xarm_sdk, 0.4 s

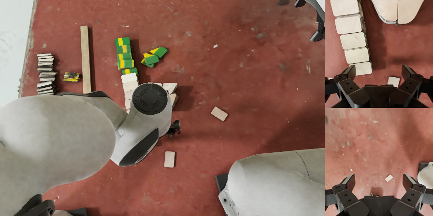R 323 -427 357, -2 0 -100, -100 -1 2, 85. L 215 -47 61, 1 -1 -100, -14 -99 1, 85. Camera 6 -21 966, 30 -7 -95, -23 -97 0
right.set_servo_cartesian([322.6, -426.9, 356.6, 178.6, -0.2, -89.7])
right.set_gripper_position(850)
left.set_servo_cartesian([214.5, -47.2, 60.8, 179.6, -0.6, -7.9])
left.set_gripper_position(847)

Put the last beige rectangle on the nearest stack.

right.set_servo_cartesian([322.7, -426.9, 356.6, 178.5, -0.2, -89.6])
left.set_servo_cartesian([225.1, -112.5, 54.6, 180.4, 0.0, -21.2])
